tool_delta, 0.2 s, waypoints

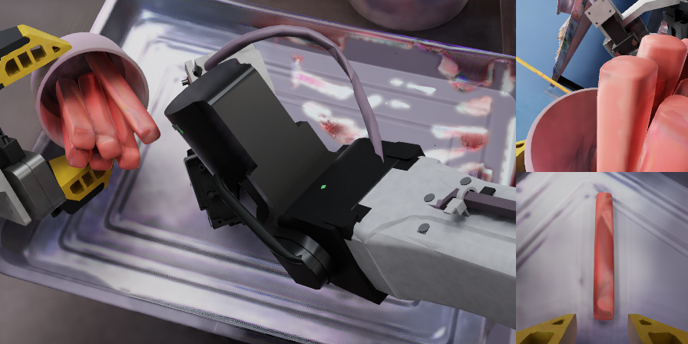R -54 549 323, -29 71 64, 93 4 37, 30. L -169 464 326, 86 1 51, 26 85 -45, 84. Camera 845, -5 87 49, 100 6 0

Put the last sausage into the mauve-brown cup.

R497501525500499501501 L499500500500500501490
